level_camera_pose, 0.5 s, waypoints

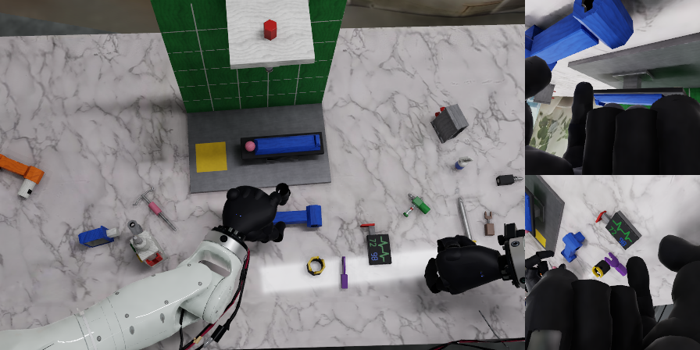R 332 1017 137, 1 99 13, 100 -1 -1, 20, tips -13 -143 195, -2 -163 187, -30 -137 94, -13 -136 82, 2 -128 80. L 34 1057 243, 63 77 0, 3 -3 100, 31, tips -35 147 186, -24 177 183, -29 139 85, -18 136 76, 1 130 70. Camera 1124, 0 96 29, 100 0 0
R583754284501599513600499499020t500500500i500500500m500500500r500500500l500500500 L509764311563577500503497600031t500500500i500500500m500500500r500500500l500500500

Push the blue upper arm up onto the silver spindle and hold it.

R583754284500599513600500500023t502499499i501502499 L505766311563578502497500600035
